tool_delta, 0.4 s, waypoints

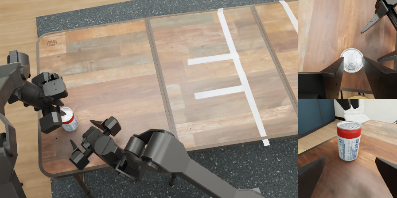R -215 937 360, -72 30 63, 65 -1 76, 86. L -273 862 408, 39 92 10, 33 -3 -94, 31. Camera 989, 0 89 46, 100 0 0

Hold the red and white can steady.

R502493550491515502494 L510501509499501501469
